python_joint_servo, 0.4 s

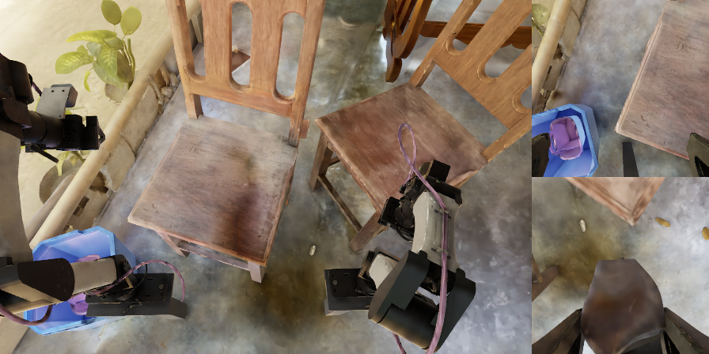R joints -30 59 34 -59 0 -1, 136 -388 581, 10 -5 -99, -49 -87 0, 48. L joints 13 73 91 -80 6 10, 270 355 815, 48 1 -88, 2 -100 0, 90. Camera -134 -44 1367, 47 -1 -88, -2 -100 0
right.servo_j([-0.530, 1.023, 0.600, -1.036, -0.002, -0.022])
right.gripper.move(0.048)
left.servo_j([0.227, 1.281, 1.595, -1.394, 0.102, 0.179])
left.gripper.move(0.090)

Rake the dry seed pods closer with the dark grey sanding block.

right.servo_j([-0.880, 1.131, 0.606, -0.936, 0.002, -0.021])
right.gripper.move(0.005)
